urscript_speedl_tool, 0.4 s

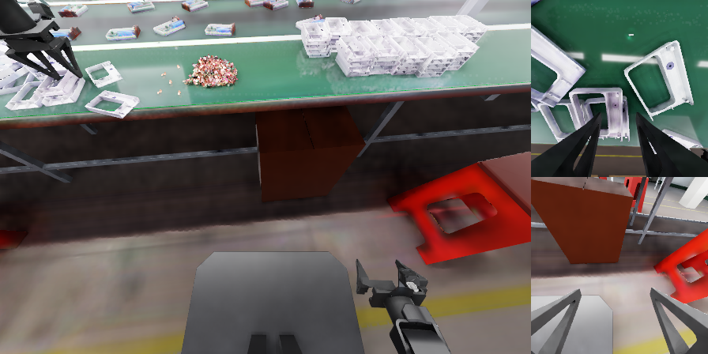R 309 520 24, 10 51 86, 99 -15 -2, 99. L -494 233 431, 0 100 0, 99 -1 17, 49. Base. Camera 265, 0 87 50, 100 0 0

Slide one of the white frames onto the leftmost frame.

speedl(in_tool([0.000, 0.000, 0.000, 0.00, 0.00, 0.00]), a=5) # right
rq_move(2) # right
speedl(in_tool([0.000, -0.001, 0.000, 0.00, 0.00, -0.01]), a=5) # left
rq_move(234) # left
set_base([0.000, 0.000, 0.000])
